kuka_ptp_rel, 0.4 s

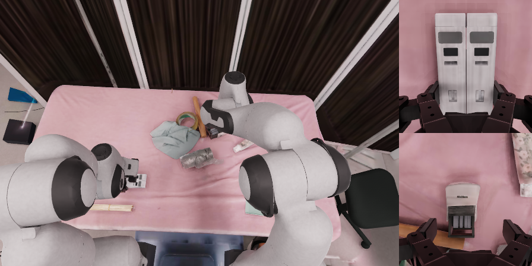R joints 10 22 3 -118 -1 141 32, 585 -113 114, 2 1 -100, -89 -45 -3, 82. L joints 12 4 -2 -170 1 174 50, 310 302 18, 0 0 -100, -100 -6 0, 58. Camera 25 -26 1077, 46 2 -89, 7 -100 2

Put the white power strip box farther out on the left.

R: PTP_REL {A1 0.19, A2 0.88, A3 -0.03, A4 0.99, A5 0.12, A6 -0.05, A7 -0.10}
R: GRIP(81.4)
L: PTP_REL {A1 0.43, A2 0.03, A3 -0.33, A4 -0.05, A5 0.27, A6 0.05, A7 -0.16}
L: GRIP(18.0)
